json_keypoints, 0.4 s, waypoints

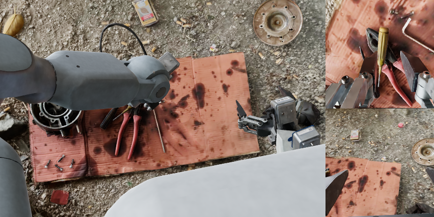R 314 -218 266, 82 11 -56, 14 -99 1, 101. L 401 39 71, 13 4 -99, -82 -55 -13, 31. Camera 97 40 1205, 23 -4 -97, -18 -98 0
{"right": {"points": [215.6, -231.0, 333.1, 305.7, -158.2, 264.8, 322.4, -278.4, 266.5]}, "left": {"points": [385.3, 33.7, 189.3, 380.1, 25.1, 67.1, 422.1, 53.1, 73.9]}}

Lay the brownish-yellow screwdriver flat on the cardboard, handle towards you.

{"left": {"points": [389.0, 37.7, 189.6, 384.3, 31.6, 67.1, 429.4, 55.1, 75.0]}}
